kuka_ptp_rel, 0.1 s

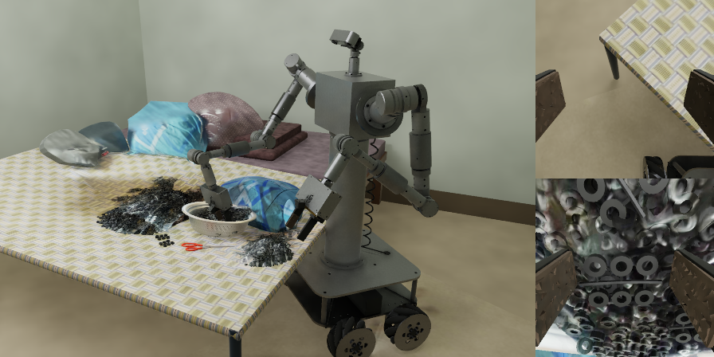R joints 139 -110 -76 -49 3 105 -4, 437 -181 43, -28 -3 -96, 34 -94 -7, 61. L joints 93 113 -86 -136 8 94 -12, 372 439 270, 57 0 -82, 1 -100 1, 78. Camera 890 1615 902, -32 -88 -34, -94 34 0

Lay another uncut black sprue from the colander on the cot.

R: PTP_REL {A1 -0.03, A2 -0.02, A3 0.07, A4 0.26, A5 0.01, A6 -0.14, A7 0.05}
R: GRIP(61.4)
